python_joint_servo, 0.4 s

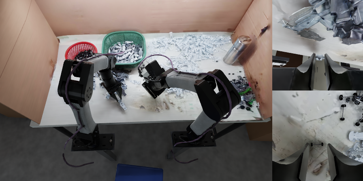R joints 34 92 47 -23 -2 -8, 251 -75 24, 29 23 -93, 67 -74 3, 36. L joints -14 107 65 -60 12 -47, 226 127 37, -24 -15 -96, 56 -83 -1, 18. Camera -170 23 858, 47 0 -88, -3 -100 -2
right.servo_j([0.598, 1.606, 0.825, -0.407, -0.032, -0.137])
right.gripper.move(0.036)
left.servo_j([-0.246, 1.867, 1.134, -1.043, 0.207, -0.817])
left.gripper.move(0.018)

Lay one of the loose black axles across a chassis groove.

right.servo_j([0.599, 1.635, 0.831, -0.408, -0.032, -0.137])
right.gripper.move(0.037)
left.gripper.move(0.003)
